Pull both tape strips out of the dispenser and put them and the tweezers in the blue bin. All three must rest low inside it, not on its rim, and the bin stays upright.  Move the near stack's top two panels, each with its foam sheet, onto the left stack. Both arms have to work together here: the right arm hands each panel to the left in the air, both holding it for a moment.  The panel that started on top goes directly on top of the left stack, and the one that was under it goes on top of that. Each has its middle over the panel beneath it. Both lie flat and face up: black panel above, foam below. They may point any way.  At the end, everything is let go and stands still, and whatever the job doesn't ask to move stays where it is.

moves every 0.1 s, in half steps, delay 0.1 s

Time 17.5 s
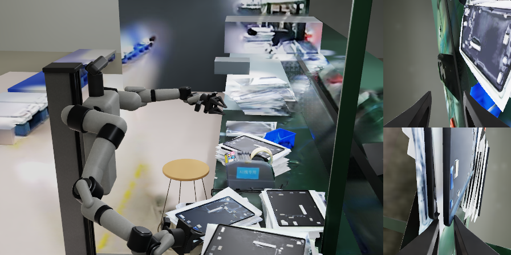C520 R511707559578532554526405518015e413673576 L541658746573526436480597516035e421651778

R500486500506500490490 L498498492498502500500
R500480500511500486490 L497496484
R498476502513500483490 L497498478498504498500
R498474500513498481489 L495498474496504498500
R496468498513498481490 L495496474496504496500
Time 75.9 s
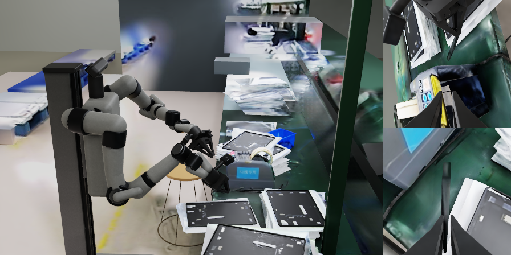C520 R536702627561573532552494415008e431698619 L522679658556556439446581524011e446655763

R527434463487498484494e523480461 L506502506500492498500
R530426457487500482494 L508500504500492498500
R532426459487500482494 L508508502500486498500
R531428465487498482494 L508510500500478498500e517502481
R531428463487498482494 L508506496498478498500e523500477
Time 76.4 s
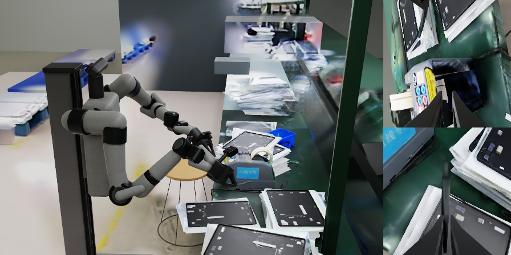C520 R541689616568569524549481415008e435694612 L523682660562557445443580519011e448653762

R529434463487500484494e521478469 L514498495500478496500
R529434463487500484494e521476467 L514502497500476498500
R529430461485500483494 L510508494498476498500
R528430459485500483494 L512504494498480496500
R527438469487498484494 L512502492498484496500
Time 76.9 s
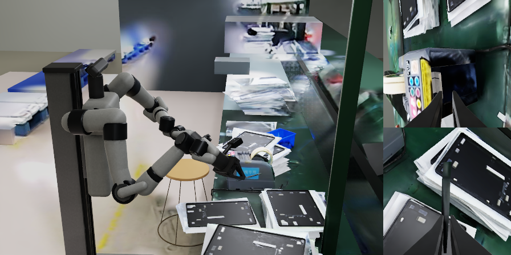C520 R548676603575564515545467417008e440689606 L526684661572557460440580506011e453655755

R523444473489498486494 L510504494500486498500
R519452483492498488494 L508500494500490498500e517502479
R518458487492498490494 L510500492500494496500
R514462491494496490494e512486488 L512504494
R512464494496498492494 L510508494498498500500
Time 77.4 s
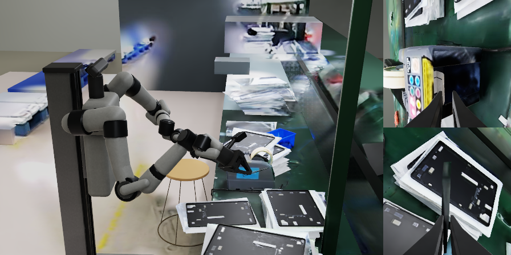C520 R552667596579560510542459419008e443686604 L528685660576556468441581500011e457657750

R510470498496498492494 L506506494
R508476506496498494494 L506506492
R504482508498498494494 L512508494
R504484510498498494494 L514508493
R504486510 L512508498
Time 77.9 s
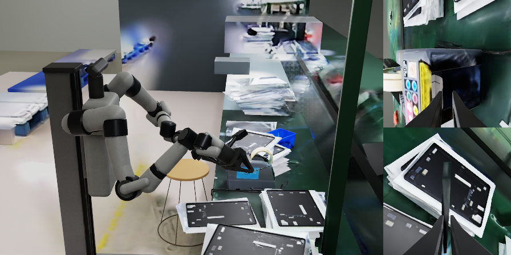C520 R553665594580559509541456420008e443684603 L530687659576556468441581500011e457658748

R504484510 L514510501
R504484512498496496494 L516512501
R504484512498496496494 L516512503
R502486512 L512512508
R502486512 L512512512
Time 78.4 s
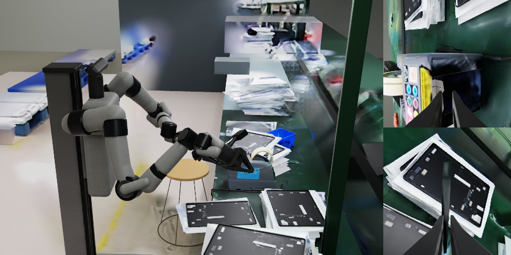C520 R553665594581559509541456420008e443684603 L530687657576555467441581499011e458659747

R504486512 L512512512
R504484510 L512512512
R502486512 L510512512
R504486512500496496494 L510512512
R504484512500496496494 L512512512
R504484512498496496494 L512512512
R502484512498496494494 L510512512
R502486512500496494494 L510512512
R504486512 L510512512
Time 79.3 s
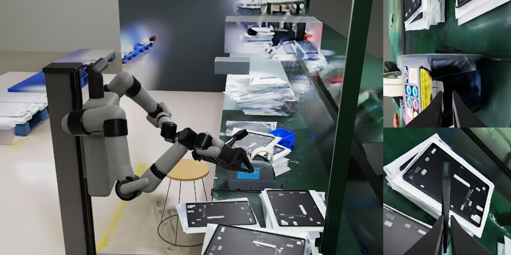C520 R553665594581559509541456420008e444684603 L530687657576555467441581499011e458659747

R502486512 L510512512
R503484514 L510512512
R504484512 L510510510
R504486512 L510510510
R502484512 L510512512
R503484514 L510512512
R504484512 L510512512
R504486512 L510512512
R503484514 L510512512
R503484514 L510512512
R504484512 L510510510
R504486512 L510510510
R503484514 L510510512
R503484514 L510512512502496500489
R504486512 L510512512502496500489
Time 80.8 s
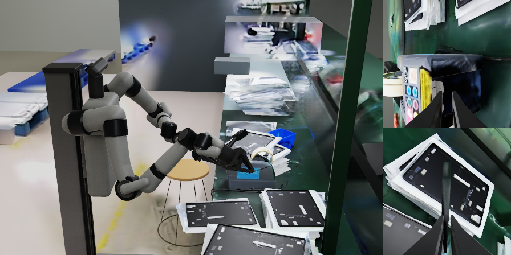C520 R553665594581559509541456420008e443684603 L531686657577555466442581499006e458659747

R504486512 L506516508
R503484514 L504514508
R503484514 L504514508
R504486512 L504514508
R504486512 L504514508
R503484514 L504514508
R503484514 L504514508
R504484512 L504514508
R504486512 L504516508
R502484512 L504516508
R503484514 L504514508
R504484512 L504514508
R504486512 L504514508
R503486514 L504514508
R503484514 L504514508
R504484512 L504514508
R504486512 L504514508
R502484512 L504516508
R503484514 L504514508
R504484512 L504514508
R504486512 L504516508
R503484514 L504514508
R503484514 L504514508
R502484512 L504514508
R504486512 L504514508
R504486512 L504514508
R502484512 L504514508
R503484514 L504514508
R504484512 L504514508
R504486512 L502510508
R503484514 L500508510
R503484514 L496500512
R504486512 L493494514
R504486512 L490492512500498502514
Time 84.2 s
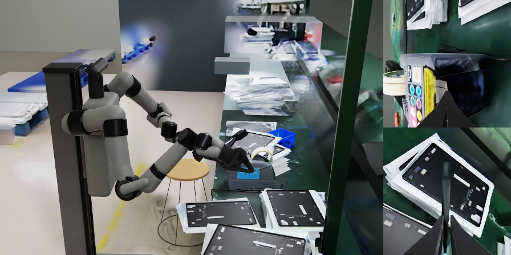C520 R553665593581558509541456420008e443684603 L531686658577555467442581499000e458659747

R503484514 L488494508500500500514
R503484514 L490498502500500500511
R504486512 L494502502
R504486512
R502484512
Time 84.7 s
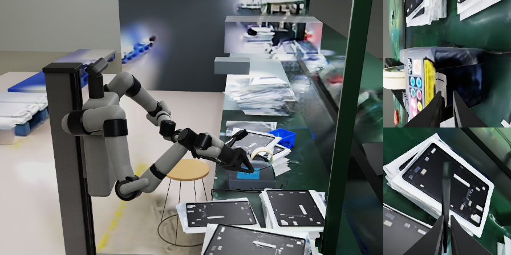C520 R553665593581558509541456420008e443684603 L530685660577555468441581499013e457658748

R503484514
R504484512
R504486512
R503484514
R503484514
R504484512
R504486512
R503484514
R503484514
R504486512
R504486512
R503484514
R503484514
R504484512
R504486512
R503484514
R503484514
R504486512
R504486512
R503484514
R503482514
R504486512 L504504500
R504486512 L506504498
R503484514 L512504496
R503484514 L516506495
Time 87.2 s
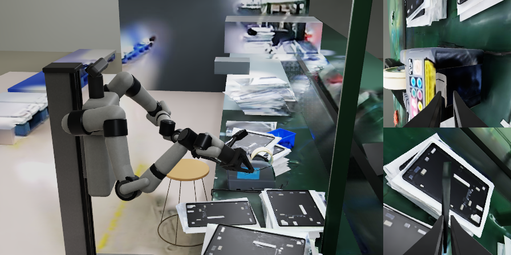C520 R553665593581558509541456420008e443684603 L529685660577556468441581499013e457658748

R504486512 L512506496
R504486512 L512502490
R503484514 L514504491
R503484514 L514504491
R504484512 L510502494
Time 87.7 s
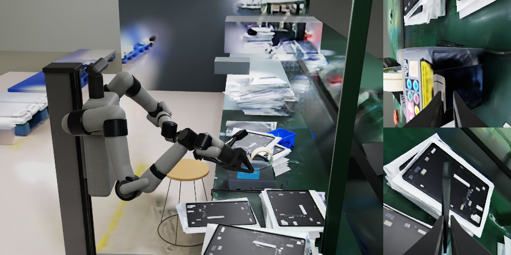C520 R553665593581558509541456420008e443684603 L532687659577556469441581499013e458658747

R504486512 L506502494
R503484514 L506500496
R503484514 L506500496
R504486512 L506500496
R504486512 L504502496
R503484514 L504500496
R503484514 L502502498
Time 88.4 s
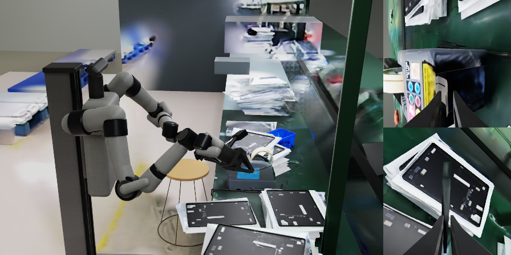C520 R553665593581558509541456420008e443684603 L532686659577556469441581499013e458658747

R504486512 L502502498
R504486512 L502502498
R502484512 L502502498
R503484514 L502502498
R505484514
R504486512
R502484512
R503484514
R505484514
R504486512
R502486512
R503484514
R503484514
R504486512
R504486512
R502484512
R503484514
R504484512
R504486512 L500502500500500500487
R503486514 L500502500500500500487
